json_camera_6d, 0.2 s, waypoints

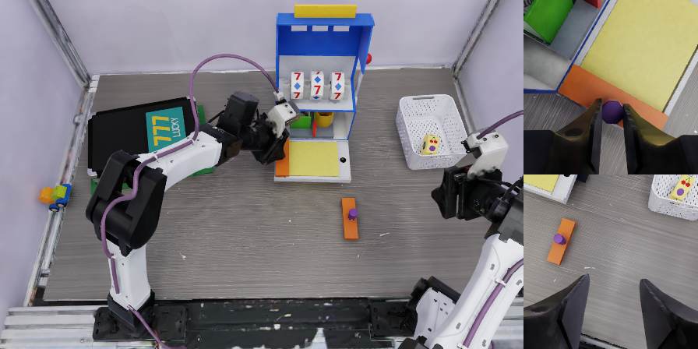R 362 29 801, -22 -40 89, 96 -26 12, 47. L 48 -60 1021, 74 -2 68, 46 74 -49, 20. Camera 970, -2 -49 -87
{"right": {"position": [0.362, 0.029, 0.801], "rotation": [-0.183, -0.880, -0.439, 0.958, -0.259, 0.119], "gripper": 0.047}, "left": {"position": [0.048, -0.060, 1.021], "rotation": [0.493, -0.670, -0.555, 0.462, 0.742, -0.486], "gripper": 0.020}}

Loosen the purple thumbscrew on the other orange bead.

{"right": {"position": [0.362, 0.029, 0.801], "rotation": [-0.183, -0.879, -0.439, 0.958, -0.260, 0.120], "gripper": 0.047}, "left": {"position": [0.043, -0.064, 1.023], "rotation": [0.413, -0.750, -0.516, 0.662, 0.636, -0.395], "gripper": 0.009}}
